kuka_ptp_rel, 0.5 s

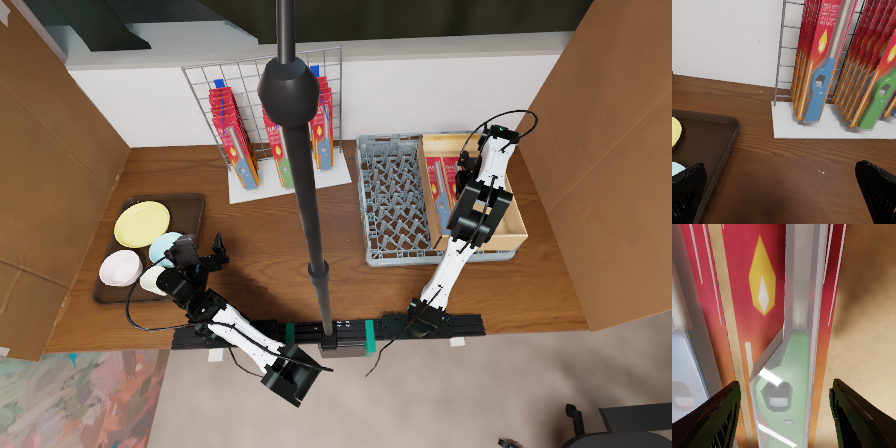R joints -27 126 118 -83 0 -26, 373 -449 139, -1 0 -100, -4 -100 0, 54. L joints 53 20 8 -1 50 2, 223 337 200, 99 6 -13, 7 -99 12, 91. Camera -186 -19 976, 49 -1 -87, -4 -100 -1

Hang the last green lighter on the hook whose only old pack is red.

R: PTP_REL {A1 0.13, A2 -4.15, A3 -5.65, A4 5.13, A5 0.27, A6 0.19}
R: GRIP(55.3)
